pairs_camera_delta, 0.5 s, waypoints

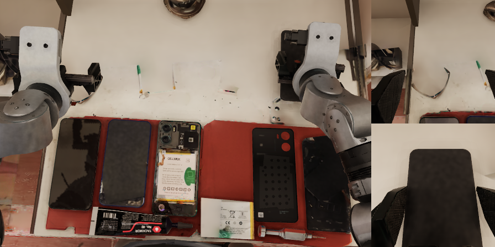R 207 -120 706, 6 -53 85, 100 9 -2, 69. L -178 -92 600, 4 -53 85, 100 6 -1, 81. Camera 676, 0 -30 -95

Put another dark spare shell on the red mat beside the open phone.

R: position x=-131 y=+116 z=-34 rotation rx=+0.2 ry=+0.2 rz=+0.3 grip=-10 | L: position x=+0 y=+0 z=+0 rotation rx=+0.0 ry=+0.1 rz=+0.0 grip=+1
